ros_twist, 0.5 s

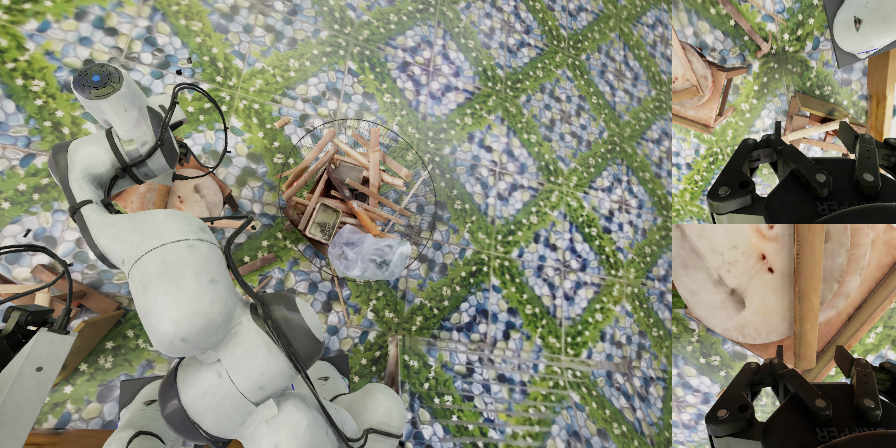R 631 191 282, 0 -4 -100, 17 98 -3, 64. L 235 301 505, 1 0 -100, -94 35 -1, 71. Camera 338 -24 1112, 14 -26 -95, -4 -97 26

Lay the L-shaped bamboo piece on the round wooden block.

right_twist: {linear: {x: 0.000, y: 0.000, z: 0.088}, angular: {x: 0.00, y: 0.00, z: 0.00}}
right_gripper: {position: 0.065}
left_twist: {linear: {x: 0.000, y: 0.000, z: -0.001}, angular: {x: 0.00, y: 0.00, z: 0.00}}
left_gripper: {position: 0.070}
